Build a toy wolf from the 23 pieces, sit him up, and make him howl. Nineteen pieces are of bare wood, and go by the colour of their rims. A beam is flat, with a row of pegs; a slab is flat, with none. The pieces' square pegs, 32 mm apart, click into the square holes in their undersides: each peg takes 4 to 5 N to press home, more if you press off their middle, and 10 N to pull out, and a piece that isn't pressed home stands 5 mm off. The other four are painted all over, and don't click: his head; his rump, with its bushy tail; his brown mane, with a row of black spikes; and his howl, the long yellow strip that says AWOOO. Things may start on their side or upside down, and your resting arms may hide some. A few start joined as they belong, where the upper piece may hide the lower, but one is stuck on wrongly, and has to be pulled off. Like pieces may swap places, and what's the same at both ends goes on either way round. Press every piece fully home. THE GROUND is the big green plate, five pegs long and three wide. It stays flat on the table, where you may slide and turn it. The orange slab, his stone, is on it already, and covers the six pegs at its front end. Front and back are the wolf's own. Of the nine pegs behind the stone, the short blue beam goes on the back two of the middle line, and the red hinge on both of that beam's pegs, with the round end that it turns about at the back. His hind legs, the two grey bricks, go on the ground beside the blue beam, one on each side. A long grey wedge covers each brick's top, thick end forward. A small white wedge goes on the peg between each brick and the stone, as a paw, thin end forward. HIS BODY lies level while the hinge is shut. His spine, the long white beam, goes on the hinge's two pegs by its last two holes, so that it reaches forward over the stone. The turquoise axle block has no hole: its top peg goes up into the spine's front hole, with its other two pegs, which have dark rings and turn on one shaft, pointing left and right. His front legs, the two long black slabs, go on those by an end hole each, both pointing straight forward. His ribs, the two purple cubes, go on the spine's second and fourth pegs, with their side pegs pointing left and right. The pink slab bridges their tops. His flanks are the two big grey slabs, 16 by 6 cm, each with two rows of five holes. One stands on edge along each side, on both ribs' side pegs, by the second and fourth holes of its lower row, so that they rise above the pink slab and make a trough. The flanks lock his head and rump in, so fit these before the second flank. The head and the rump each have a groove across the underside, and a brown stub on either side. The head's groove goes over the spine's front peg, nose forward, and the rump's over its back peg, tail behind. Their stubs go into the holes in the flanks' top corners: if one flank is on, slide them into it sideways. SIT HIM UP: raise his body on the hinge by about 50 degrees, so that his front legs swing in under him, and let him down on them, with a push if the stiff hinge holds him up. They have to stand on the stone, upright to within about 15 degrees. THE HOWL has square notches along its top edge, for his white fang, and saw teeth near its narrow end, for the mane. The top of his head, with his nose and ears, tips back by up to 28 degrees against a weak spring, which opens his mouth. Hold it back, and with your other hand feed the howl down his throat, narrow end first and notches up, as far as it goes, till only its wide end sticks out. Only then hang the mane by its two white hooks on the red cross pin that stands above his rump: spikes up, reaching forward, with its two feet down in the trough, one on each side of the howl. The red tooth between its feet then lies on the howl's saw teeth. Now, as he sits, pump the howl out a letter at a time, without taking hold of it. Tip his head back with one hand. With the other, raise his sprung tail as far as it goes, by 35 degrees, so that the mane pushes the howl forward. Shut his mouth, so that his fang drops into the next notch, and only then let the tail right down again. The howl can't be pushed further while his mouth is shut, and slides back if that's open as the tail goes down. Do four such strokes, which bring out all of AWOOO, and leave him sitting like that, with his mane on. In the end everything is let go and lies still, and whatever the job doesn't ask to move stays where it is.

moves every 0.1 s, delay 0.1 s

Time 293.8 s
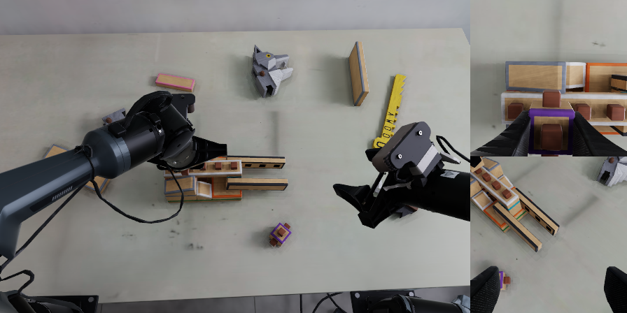C564 R548628300450572548570501571079 L476654317500597525600499504031

R498502498 L499499502
R498502498 L499499501
R498501498 L499499501
R498501499 L499499501
R498501499 L499499501
L499499501
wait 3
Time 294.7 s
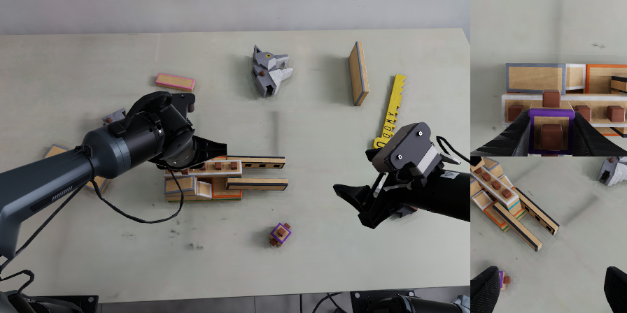C564 R548628300450572548570501571079 L476654317500597525600499504031

L500501500
L501504499500500501490
L501505499
L501505499
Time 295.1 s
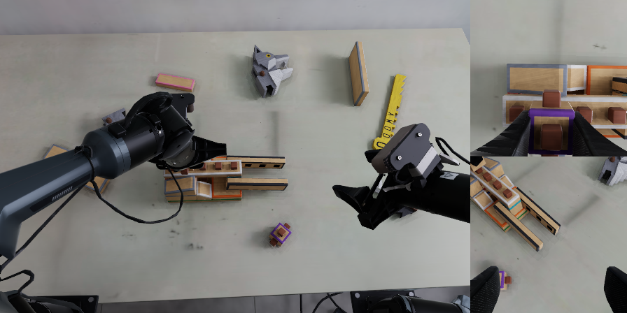C564 R548629300449572548570502571079 L476654317499597526600500504031

L501505499
L501505499
L501505499
L501505499
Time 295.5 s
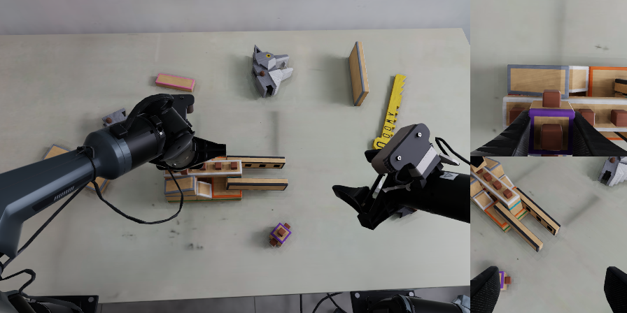C564 R548628300449571548570501571079 L476655318499597526600500505031

L501505499
L501505499
L501505499
L502505499
L502505499
L501505499
L501505499
L501505499
L502505499
L501505499
L501505499
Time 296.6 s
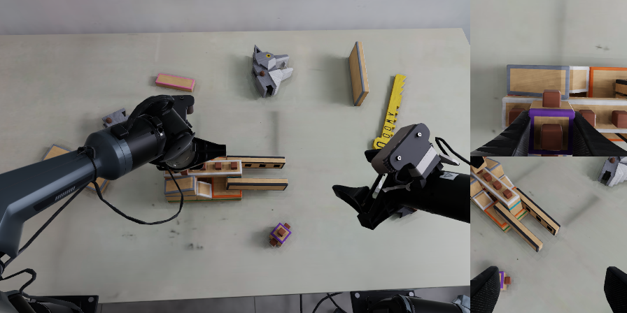C564 R548628300449571548570501571079 L476656318499597526600500505031

L501505498
L500505497
L500505497
L499500499499500501490
L498494501500499500490
L499493499499500501490
L501492496
L501494495
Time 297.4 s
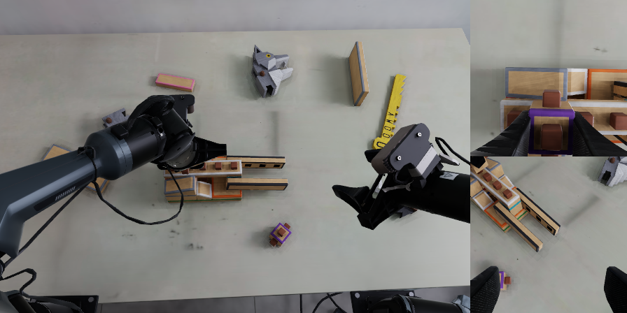C564 R548628300449571548570501571079 L476655318499596527600499504031

L501495494498500501490
L501497497
L500498498
L500499499
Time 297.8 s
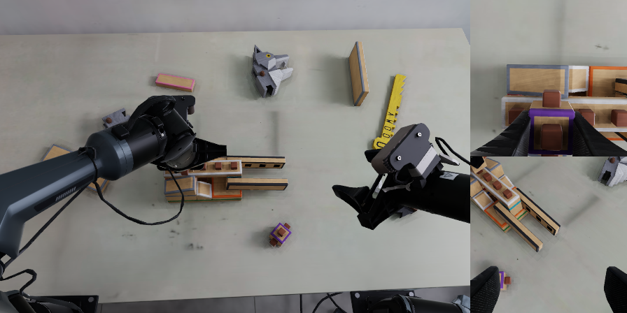C564 R548628300449571548570501571079 L476655318499597526600500504031

L500501499
L500502499
L500503498
L500504498
L500506498
L500506498
L500505498
L500505499
L500505498
L500505498
L500505498
L500505499
L500505498
L500500499
L499495500500500500490
L501494499
L503492497
L503493496
L503494496
L502496498
L500497500
L500499500
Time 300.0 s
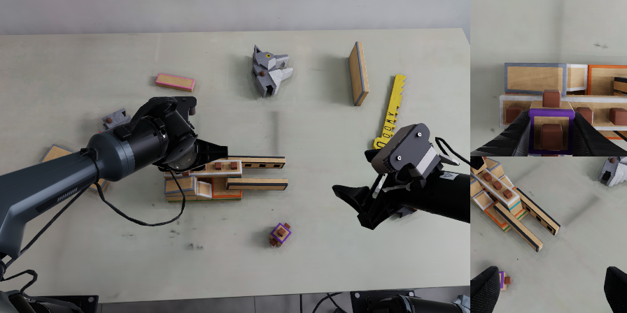C564 R548628300449571548570501571079 L476656317499597526600500504031

L499501499
L500502499
L500503499
L500504499
L500504499
L500502499
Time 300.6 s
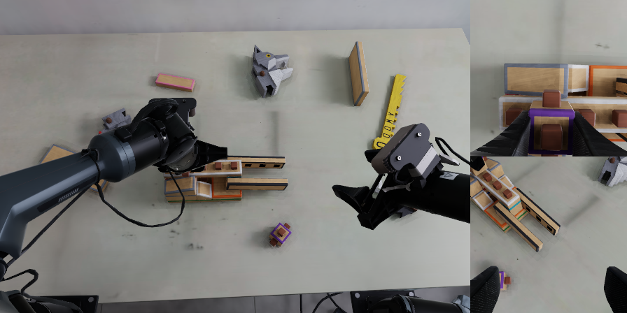C564 R548628300449571548570501571079 L476657317499596526600500504031

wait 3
L499503499
L498506498498499501490
L498506499
L498508497
L497510496497500502490
L496511495497500502490
L495512494496500503490
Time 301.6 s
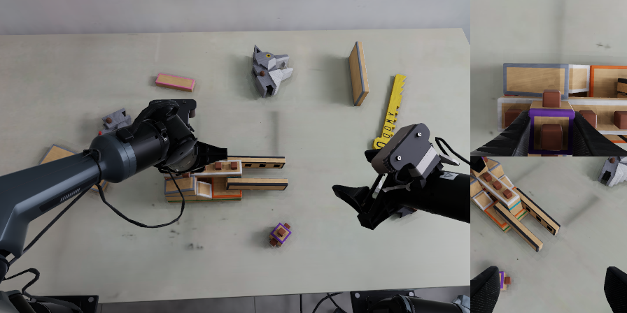C564 R548628300449571548570501571079 L476658317499596526600500504031

L494514493496500503490
L494513493495500504490
L493515491495499504490
L492518490494500505490
L491519490494499505490
L490521489493499505490
L489523488492499506490
L489524487492499506490
L488526486492500507490
L487529485491500507490
L487529485491499507490
L486530484491499508490
L486532482490499508490
L485532482490499508490
L483533482490499509490
L500500500500500500490
hold
L497508497498500502490
L497507496497500502490
L497506496497500502490
L497506496497500502490
L497506496497500502490
L499502498498500502490
L500498500498500502490
L500498500498500502490
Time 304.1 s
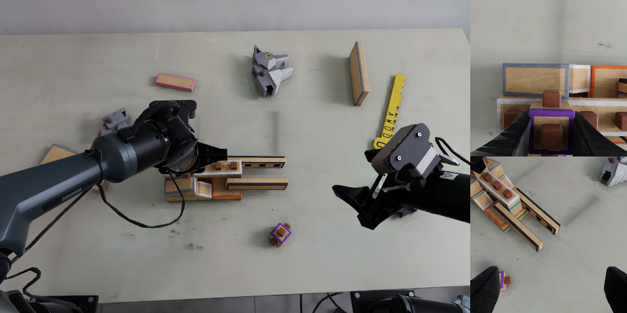C564 R548628300449571548570501571080 L476658317498597526600501504031

hold
hold
hold
L500499500499500501514
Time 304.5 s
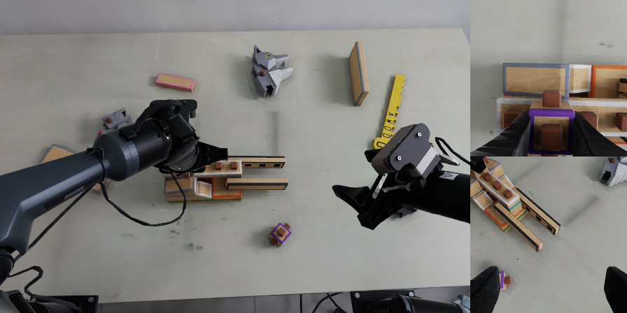C564 R548628300449571548570501571080 L476658317497597525600501505031

L500499500499500501509
L500499500499500500506
L500497500
L501497500
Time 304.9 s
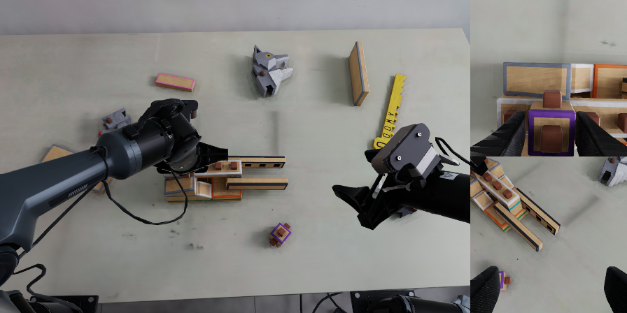C564 R548628300449571548570501571080 L476659317496597524600503505040

L501497500
L502489498
L502482495
L502477494
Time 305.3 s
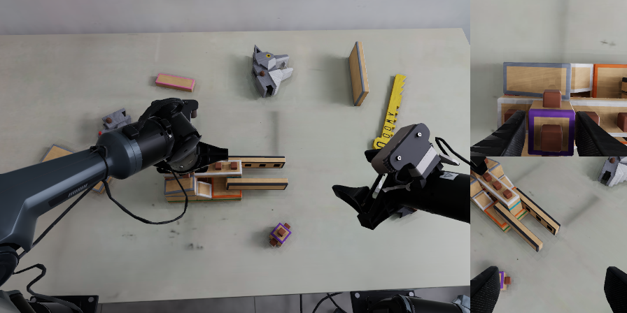C564 R548628300449571548570501571080 L476658317496597523600503505040

L502472493
L502477495
L502484497
L502490498
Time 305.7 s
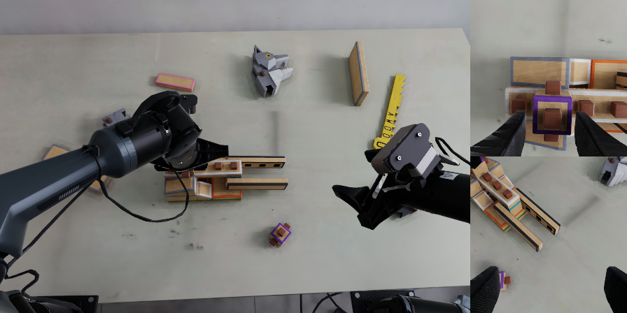C564 R548628300449571548570501571080 L476653316495597523600504505040

L502491499
L502491499
L502492499
L502492499
L502491499
L502491499
L502492499
L502492499
L502491499
L502492499
L502492499
L502491499
L502491499
L502492499
L502492499
L502492499
L502491499
L502492499
L502493499
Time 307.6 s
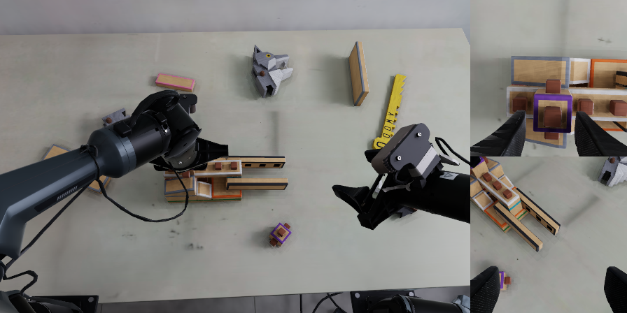C564 R548628300449571548570501571080 L476653316495597523600503505040

L502494499
L502494499
L502494499
R510502506497507499500 L510483493501505499500
R520505513495514498500 L518473488501508499500
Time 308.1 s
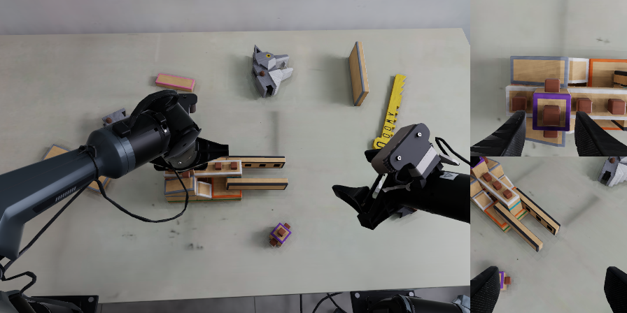C564 R548629300449571549570501571080 L476652315496597523600503505040

R519504513495513498500 L515477489501507499500
R523502515496514497500 L521490488500510500500
R525502517496516497500 L528502486500513500500
R525501517497515497500 L530506486500514500500
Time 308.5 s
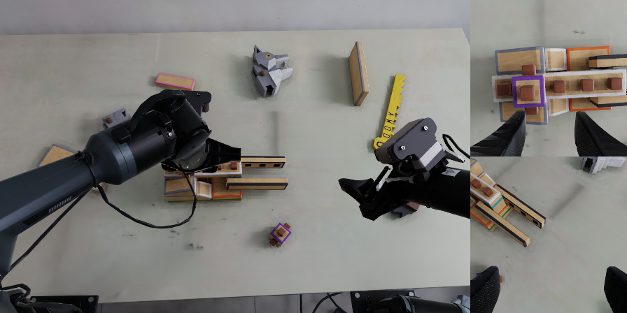C564 R552630303457574551579503562080 L483645312499597525600502495040

R527501518497517497500 L532511485499515500510
R529501519497518497500 L536513484500516500510
R527500518497517498500 L534512486500515499506
R529499518498517498500 L535513484501515499500
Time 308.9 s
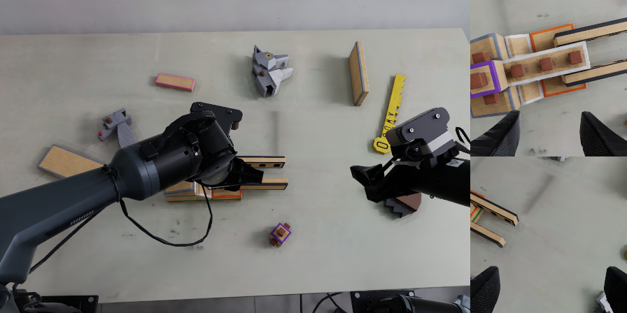C564 R559631307468578554588503547080 L493647306503597523597503477049

R530498519499517497500 L536514482501516499500
R529498518500517497500 L535514482501515498500
R530497519501517497500 L534514480501515498500
R531496519501518498500 L535515478501516498500
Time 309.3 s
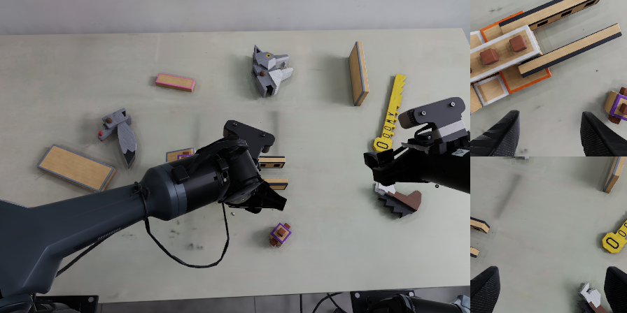C564 R567631312479579557595503531080 L503651299507597523592502461050

R530495519501517498500 L533514479500515499500
R530494519502517498500 L533516477500515499500
R531493520503517498500 L532517475500515498500
R531493519503517498500 L531518475501515498500
